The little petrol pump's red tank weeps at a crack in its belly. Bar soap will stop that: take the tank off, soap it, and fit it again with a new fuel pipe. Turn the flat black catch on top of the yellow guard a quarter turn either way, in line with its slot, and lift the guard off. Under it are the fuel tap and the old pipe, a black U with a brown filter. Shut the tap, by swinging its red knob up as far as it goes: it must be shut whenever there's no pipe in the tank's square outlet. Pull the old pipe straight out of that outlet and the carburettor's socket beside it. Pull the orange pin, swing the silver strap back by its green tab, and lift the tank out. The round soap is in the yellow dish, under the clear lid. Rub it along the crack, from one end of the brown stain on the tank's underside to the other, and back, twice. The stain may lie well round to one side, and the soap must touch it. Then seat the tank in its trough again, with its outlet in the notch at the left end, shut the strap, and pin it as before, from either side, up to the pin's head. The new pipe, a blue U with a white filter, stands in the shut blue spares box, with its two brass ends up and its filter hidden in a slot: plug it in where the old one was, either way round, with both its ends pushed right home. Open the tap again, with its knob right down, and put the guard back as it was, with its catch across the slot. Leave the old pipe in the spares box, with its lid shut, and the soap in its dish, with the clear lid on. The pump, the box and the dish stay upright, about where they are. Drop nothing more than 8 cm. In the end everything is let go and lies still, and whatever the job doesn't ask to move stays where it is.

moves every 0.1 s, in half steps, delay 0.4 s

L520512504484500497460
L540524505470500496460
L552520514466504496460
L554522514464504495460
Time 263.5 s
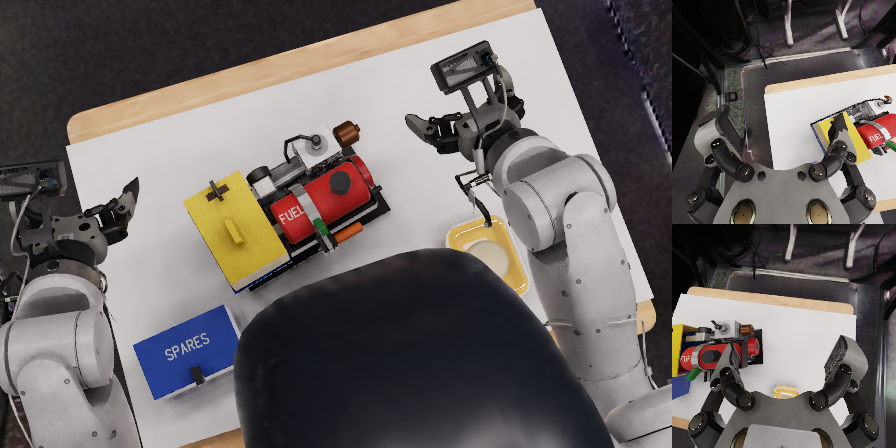C579 R533760346462560570589503546121e583752233 L422750313488556582599500514120e449748194

L554520516464502495460
L556522517464502495467
L537528509460506505482e240342594
L530530504458506506493e334342613
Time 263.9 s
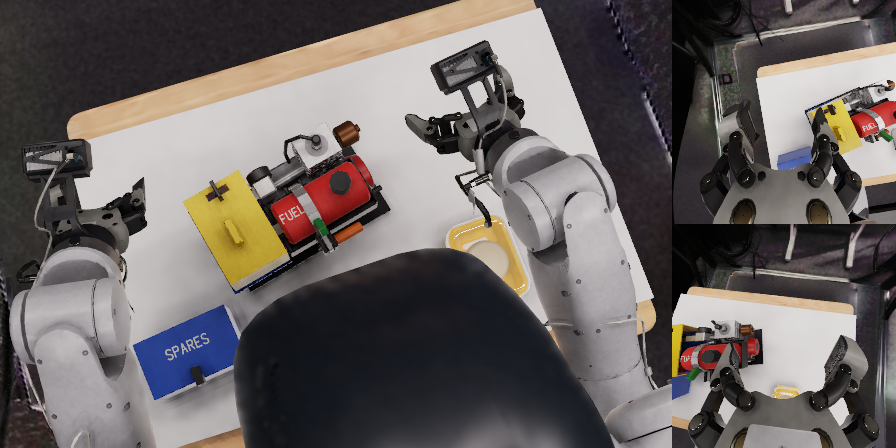C579 R533760346462560570589503546121e583752233 L429756313490573568599500514071e444747203

L523526508460504507500
L536522515463502501500
L522510512479502502500e491434568
L519508510482502501500e504452556
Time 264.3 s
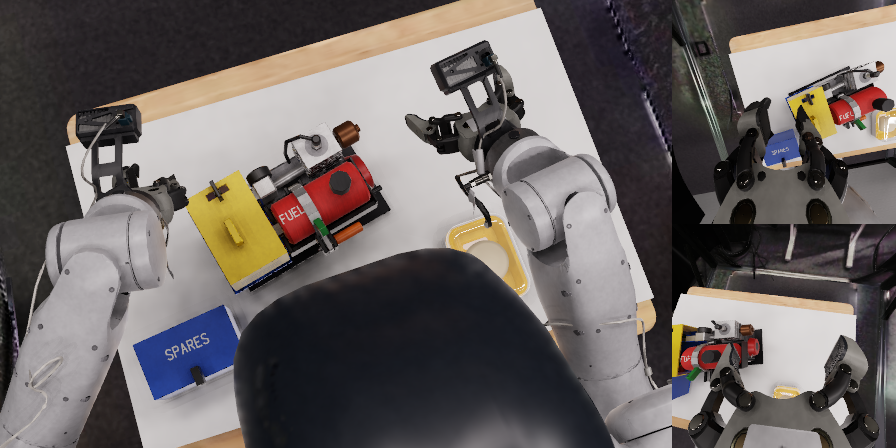C579 R533760346462560570589503546121e583752233 L443761315497589546599496513031e412730219

L523514506478500500500
L527512509478500500500
L517506507488500500500
L509506506490500500500
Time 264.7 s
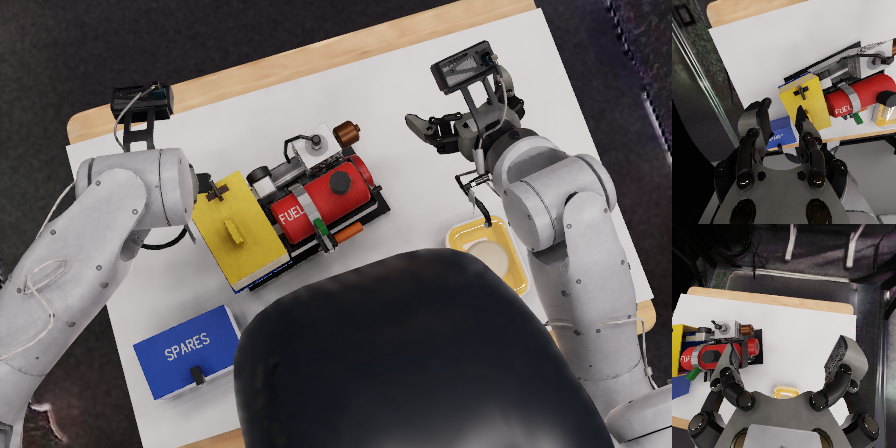C579 R533760346462560570589503546121e583752233 L449766316498597525599499512030e404713237

L514508503488500498500e511474529
L513506505490500500500e511470529
L507504505492500500500
L509506504492500500500
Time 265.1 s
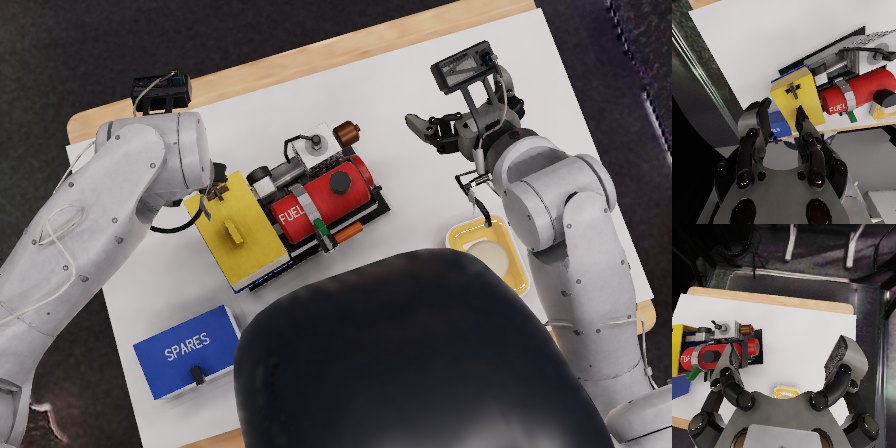C579 R533760346462560570589503546121e583752233 L453768317499599512599500512030e408707246

L511506504490500500500
L514506503490502498500e514472525
L506502503e503466519
L493498505
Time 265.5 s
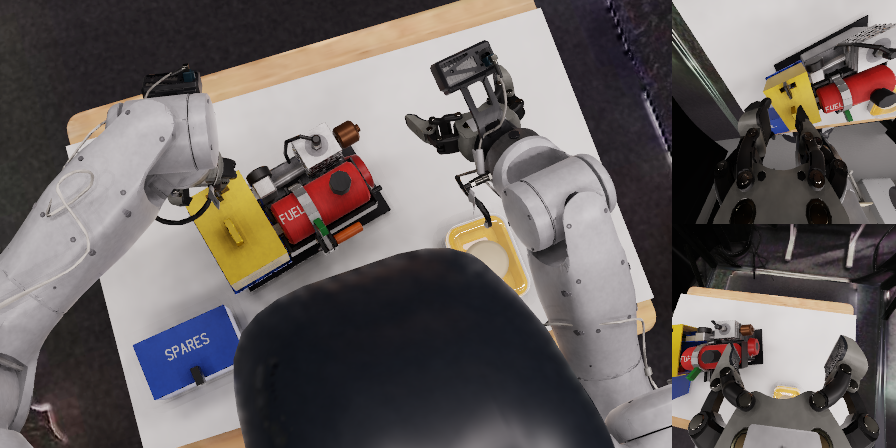C579 R533760346462560570589503546121e583752233 L456770317500600505599500512030e410703250

L495498503
hold
hold
hold
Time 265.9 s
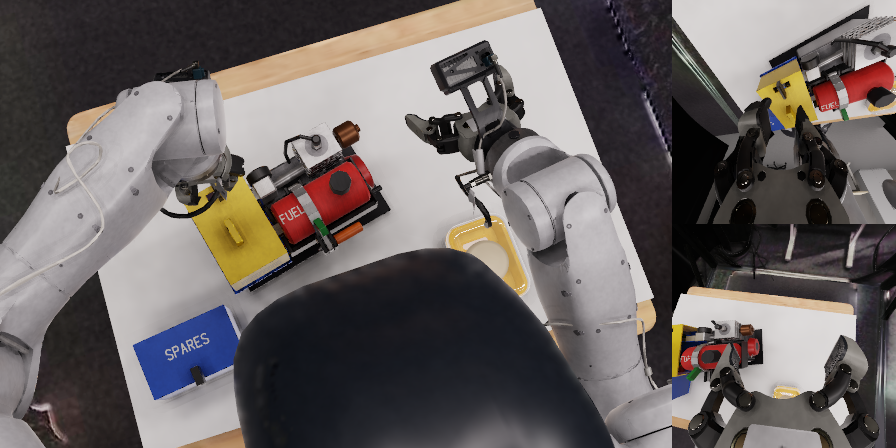C579 R533760346462560570589503546121e583752233 L458771317501600499599499511030e412700254

L498514502500488502500
L498532502500476502500
L498546498500474500500
L501550496500474500500e506514499
L501548496500480500500e508510501
L498544498500488502500
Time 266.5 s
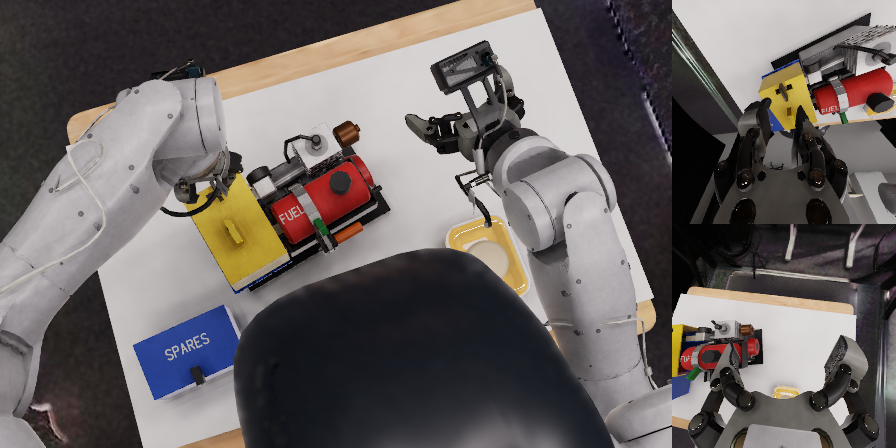C579 R533760346462560570589503546121e583752233 L458772318500600500599500517030e412700254

L498526498498492500469
L503510496498496500469
L502500500500500500482
L500500500500500500495
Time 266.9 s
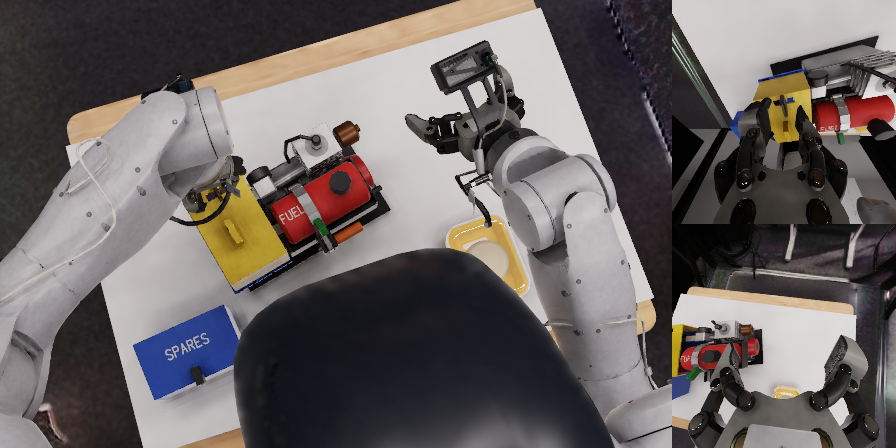C579 R533760346462560570589503546121e583752233 L457781318500600501595500532030e414703254

L500500500500500500495
L500500500500500500495
L500500500500540500495
L500500500500578500495
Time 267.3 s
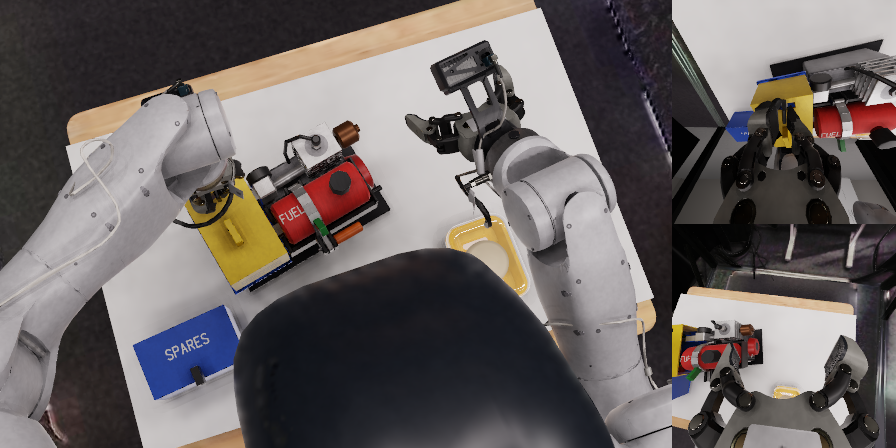C579 R533760346462560570589503546121e583752233 L458784318500600500594500535006e415704254

L498500500500590502495
L498500500500592502495
L500500500500592502495
L500500500500590502495
L500500500500590502495
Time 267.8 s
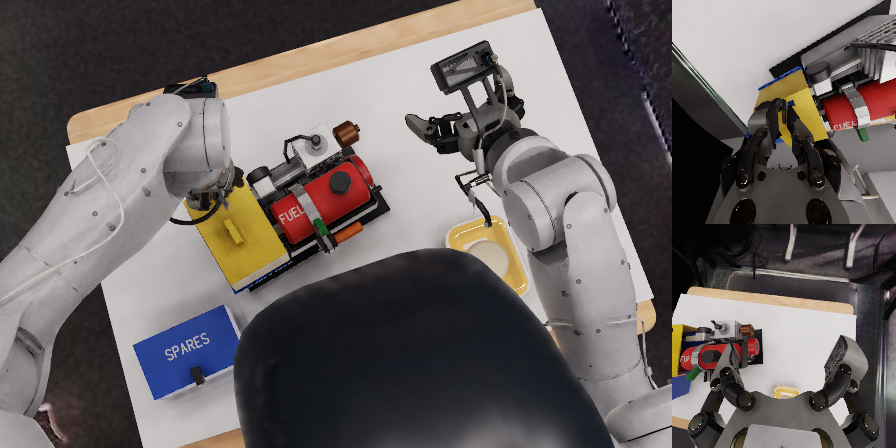C579 R533760346462560570589503546121e583752233 L458784318500600500600500498006e414702255

L500500500500592500495e502470513
L500500500500552500523e502478509
L500500498500512502523
L502500498500500500517
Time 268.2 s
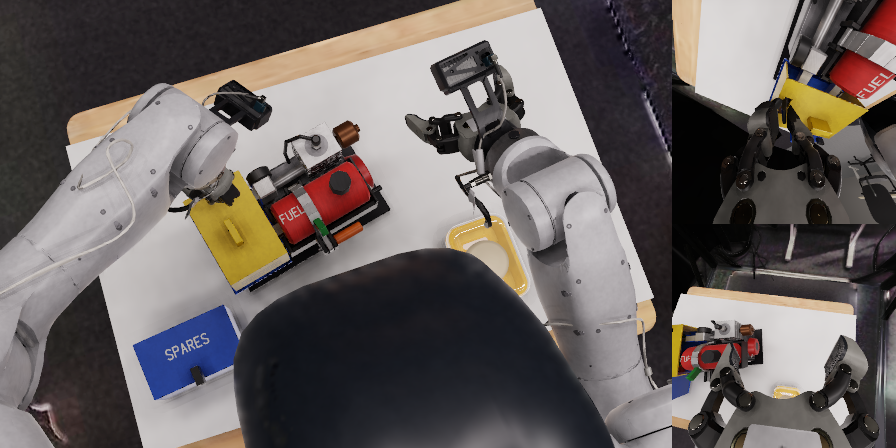C579 R533760346462560570589503546121e583752233 L457784318500600500576500435006e414697256

hold
hold
hold
hold
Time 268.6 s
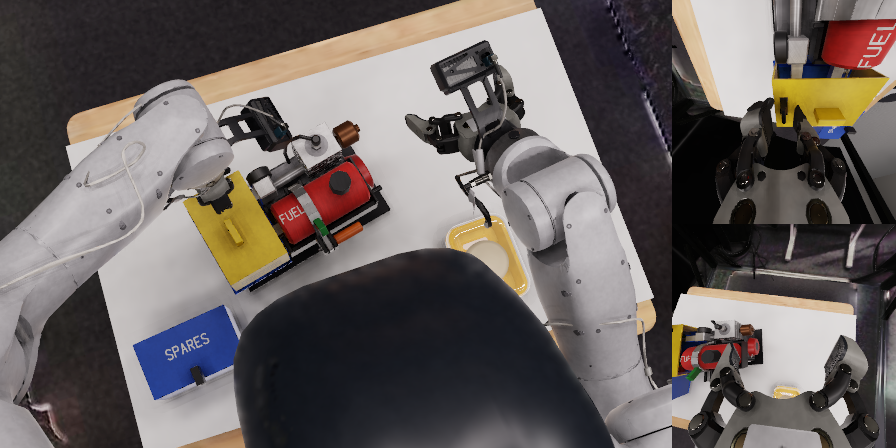C579 R533760346462560570589503546121e583752233 L457784318499600500552500414025e414694258

L500472498
L503444494
L515454474508500489500
L526478450514500480500
L521496445510502481500
L522510449509502483519
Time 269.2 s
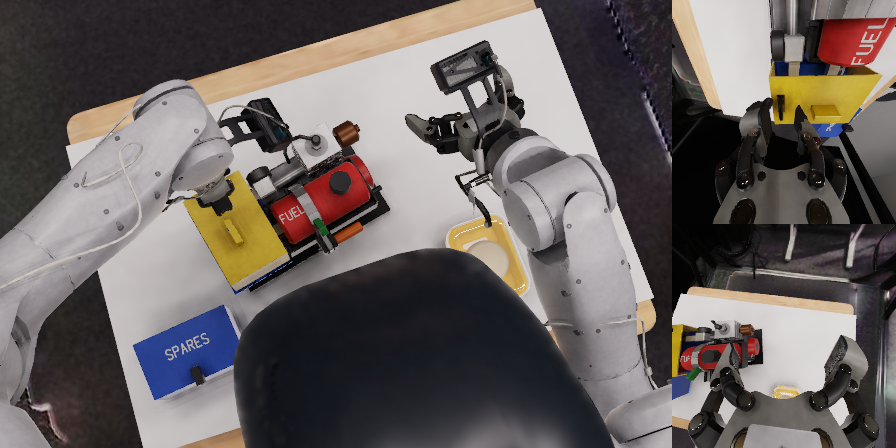C579 R533760346462560570589503546121e583752233 L457781317500600499552499415027e413693256

L524522450509500483519
L513540462504500491512
L503550482
L499534494498500500460
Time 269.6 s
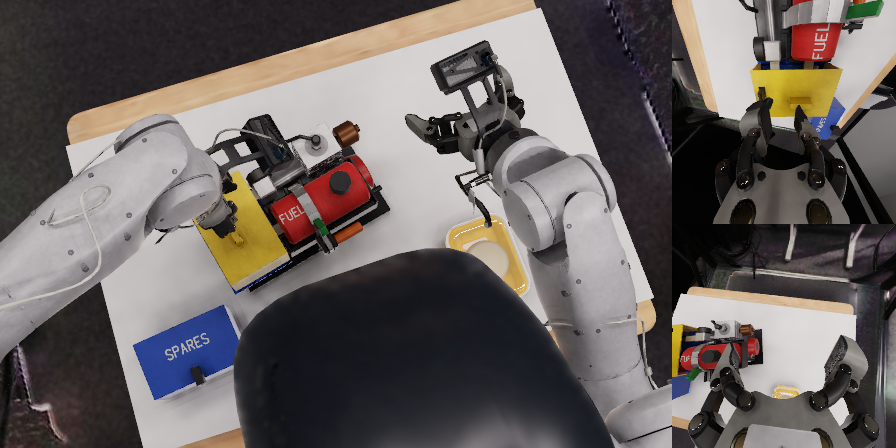C579 R533760346462560570589503546121e583752233 L462776309511599508552501415030e404692249

L501514496498500500460
L500504498500500500463
L500504498500500500463
L500504498500500500463
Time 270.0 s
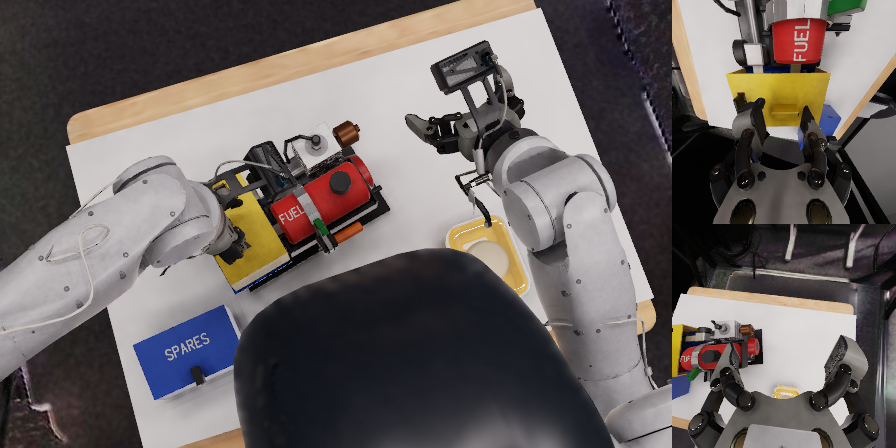C579 R533760346462560570589503546121e583752233 L464783304517598511552500415041e401695244

L500486498
L500468498
L500452502
L501448504
L501450504
L499450504
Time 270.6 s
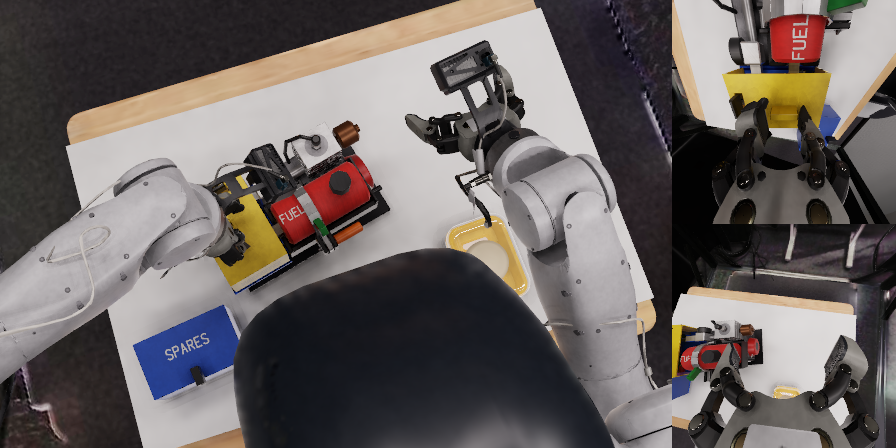C579 R533760346462560570589503546121e583752233 L464782303517598510552500415038e401695244

L499468504
L499486504
hold
hold
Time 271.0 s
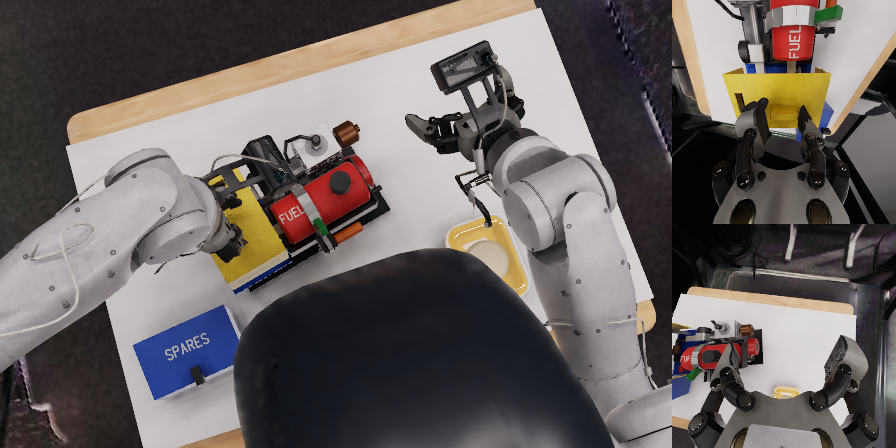C579 R533760346462560570589503546121e583752233 L464773303517598510552500415038e399691243

L475484514500490500490
L451470523500480500490
L457474524502482500490
L459474523502482500490
L450468525500478500490
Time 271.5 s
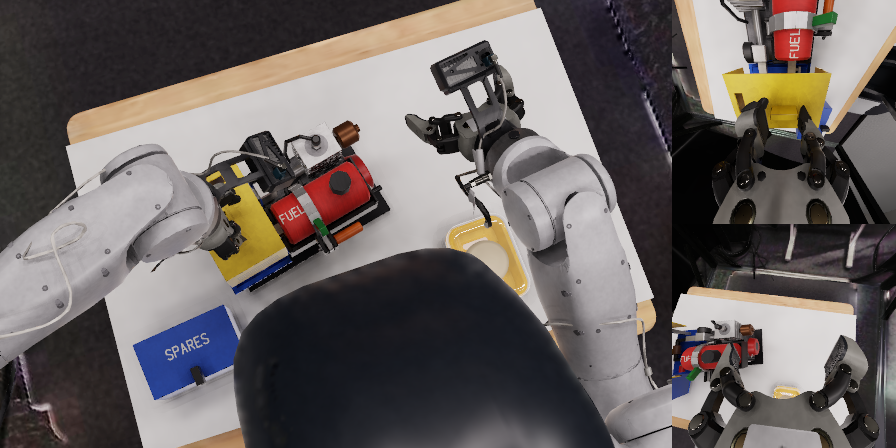C579 R533760346462560570589503546121e583752233 L464770304517598510553500415037e398690243

L436462535500474500490
L461476523502484500490
L461476521502484500490
L450470525500478500490
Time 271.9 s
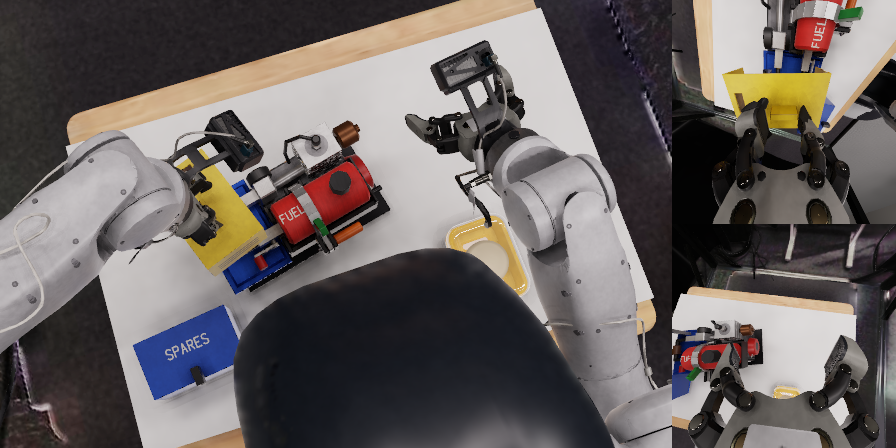C579 R533760346462560570589503546121e583752233 L455765308516598512564499423037e396688240

L435462535502474500490
L461476521502484500490
L466510518500486500490e500490502
L461538521500482500490e503500507
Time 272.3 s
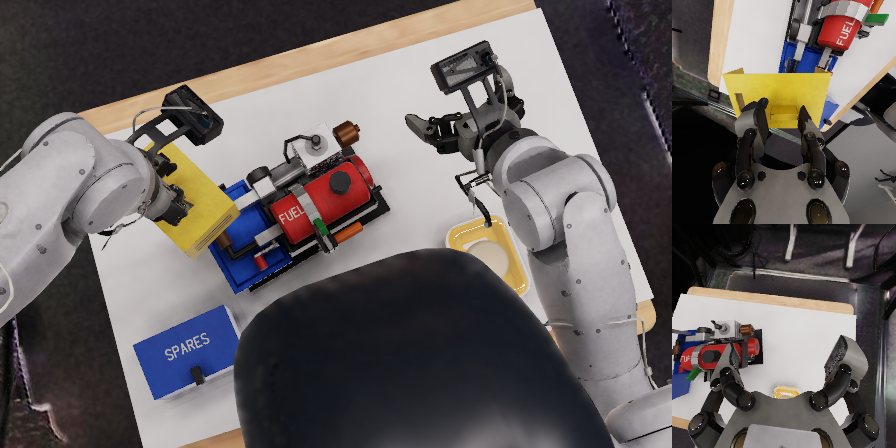C579 R533760346462560570589503546121e583752233 L446760312514598514574499433037e394685238

L456540518500482502490
L471550511498488502490
L480566510498492500490
L480576507498492500490
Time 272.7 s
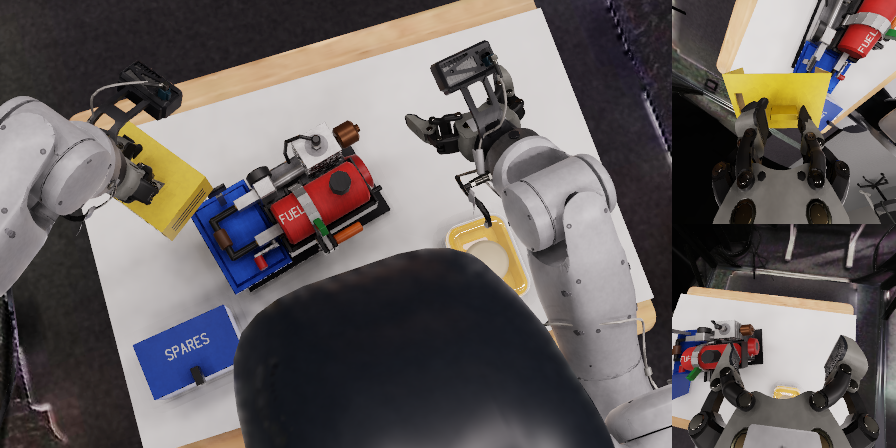C579 R533760346462560570589503546121e583752233 L437758317512598517583500444037e394684237

L486550501
L489548502500496500490
L488560508500494500490
L484578501498492500490
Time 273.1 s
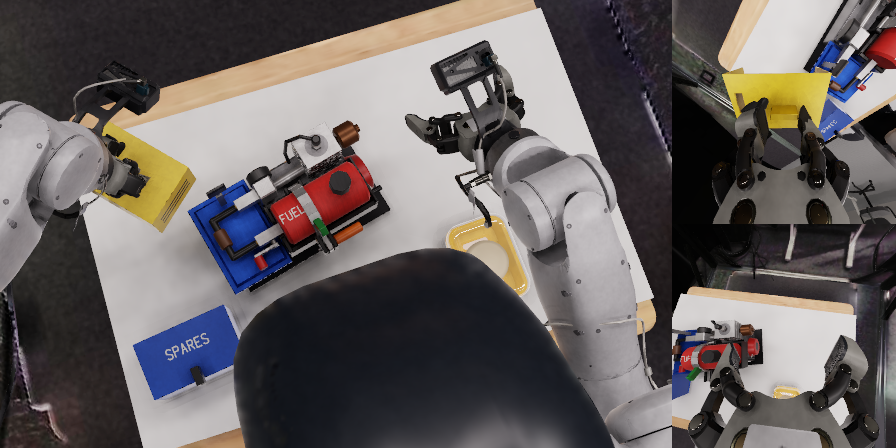C579 R533760346462560570589503546121e583752233 L431769320510598518587500451037e395687239

L490550500e510532502
L492550499e512534502
L495560505500496500490
L491576502498494500490
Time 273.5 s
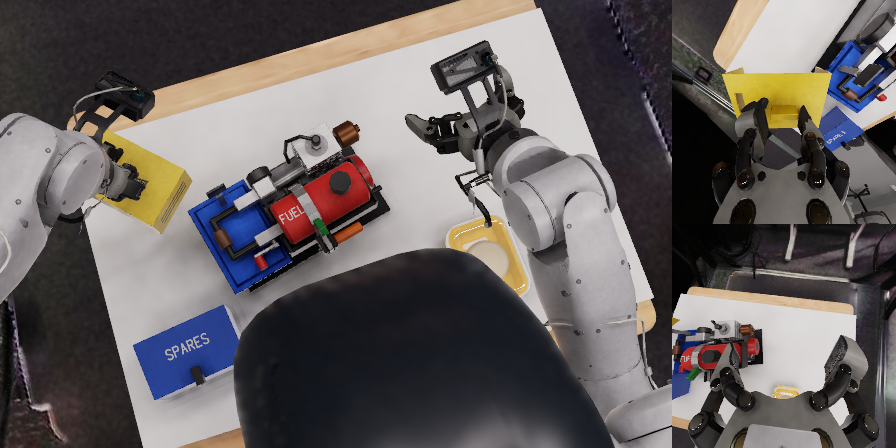C579 R533760346462560570589503546121e583752233 L428780322509598519589500455037e397691240

L494548501
L496548497
L498562502
L499554494
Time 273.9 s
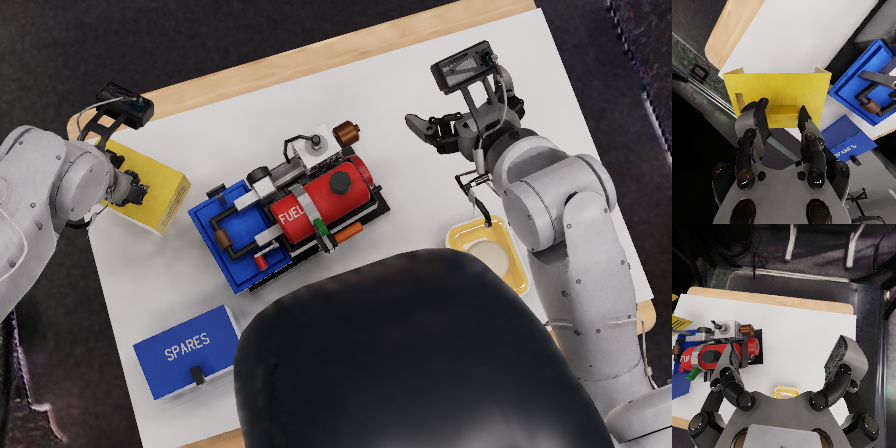C579 R533760346462560570589503546121e583752233 L426792323509598519591500458037e399698241

L501530494
L502508500500500500514
L502504498500500500511
L500502498500500500509
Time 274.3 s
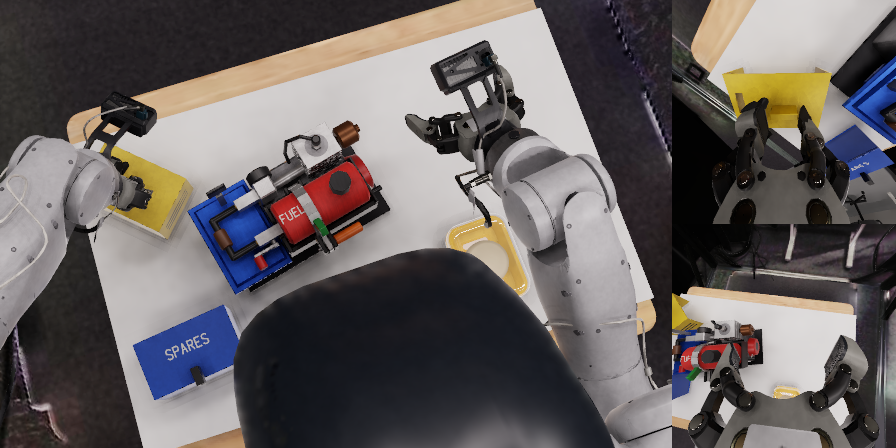C579 R533760346462560570589503546121e583752233 L425802323509598519591500459037e403702243

hold
hold
hold
L503468496498498500500
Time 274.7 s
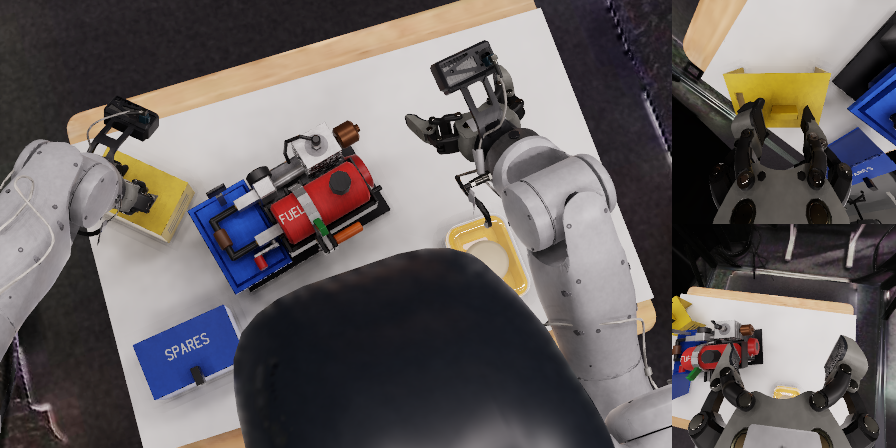C579 R533760346462560570589503546121e583752233 L425804323508598519591500459047e404703244

L507434495
L528432491500484492500e475488473
L549452477497472485500e478504467
L544480472496482487500
L542482471496482487474
L549478464495472485474
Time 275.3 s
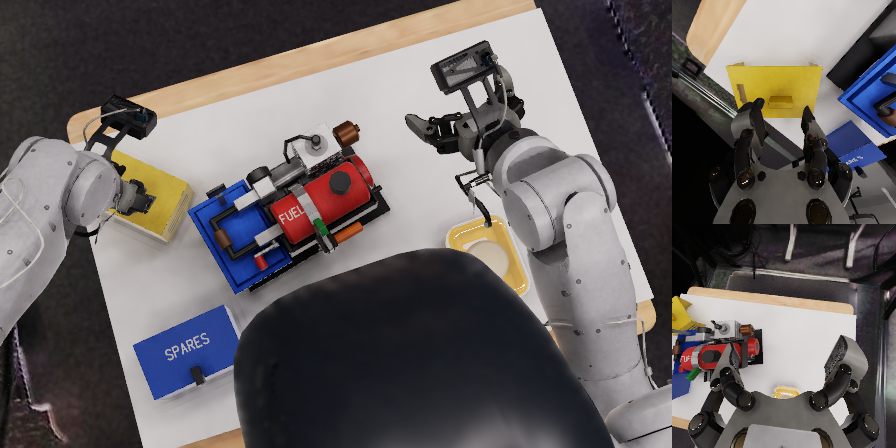C579 R533760346462560570589503546121e583752233 L426797321508598518593499462047e401701242

L542484473494480487484
L544490472494480487500
L549488464495470485500
L542492471496482489500
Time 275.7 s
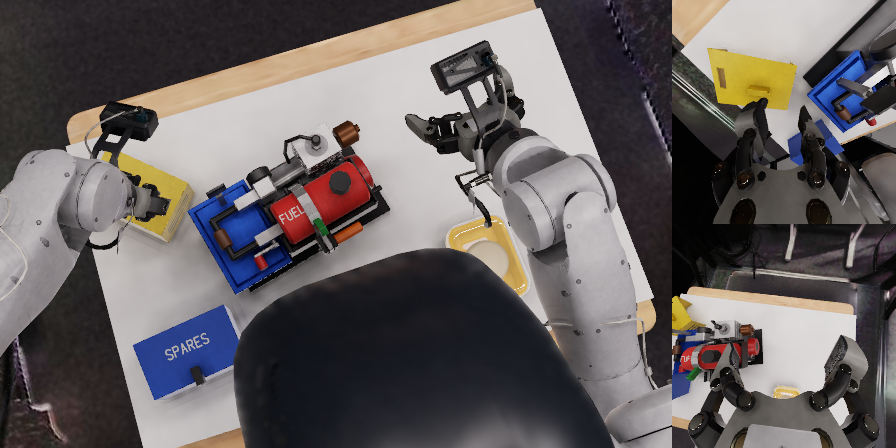C579 R533760346462560570589503546121e583752233 L435792316514597517597489480032e398702236

L540496473496482489500
L551498467495472485500
L542500471496482487500
L540500471494480487500
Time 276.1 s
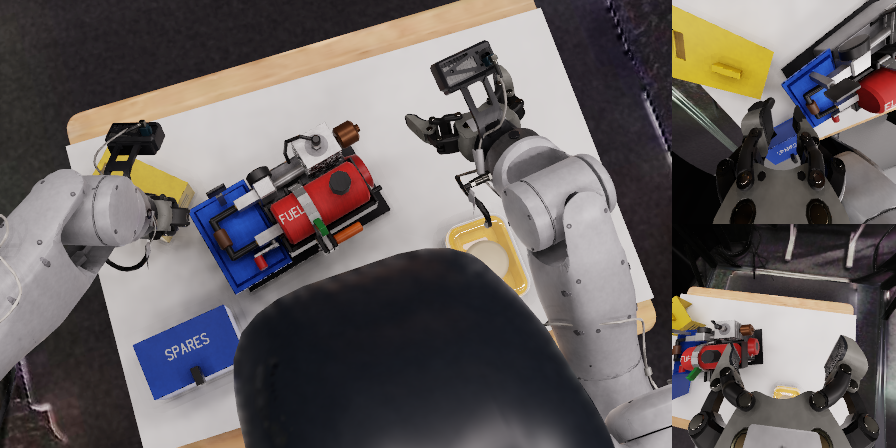C579 R533760346462560570589503546121e583752233 L444789309521596517598480497022e396704232

L549498468495470485500
L542500473496482489500e505528474
L537500474496486489500e506528477
L537498476496480487500
